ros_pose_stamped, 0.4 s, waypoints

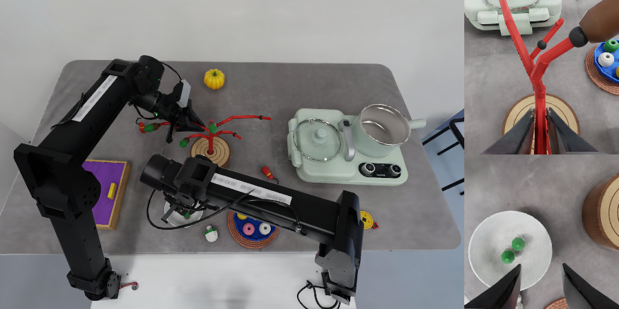R 216 93 147, 28 16 -95, 78 -61 13, 34. L 385 66 197, -8 -76 -64, -99 11 0, 8. Camera 0 6 770, 46 -4 -89, -1 -100 4
right_pose: {position: {x: 0.2161, y: 0.0930, z: 0.1473}, orientation: {x: -0.881, y: -0.444, z: -0.165, w: 0.007}}
right_gripper: {position: 0.0341}
left_pose: {position: {x: 0.3853, y: 0.0662, z: 0.1970}, orientation: {x: 0.605, y: -0.673, z: 0.284, w: 0.316}}
left_gripper: {position: 0.0078}

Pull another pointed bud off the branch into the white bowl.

right_pose: {position: {x: 0.2404, y: 0.0736, z: 0.2081}, orientation: {x: -0.907, y: -0.189, z: -0.376, w: 0.003}}
right_gripper: {position: 0.0342}
left_pose: {position: {x: 0.3853, y: 0.0679, z: 0.1891}, orientation: {x: 0.611, y: -0.678, z: 0.270, w: 0.306}}
left_gripper: {position: 0.0000}
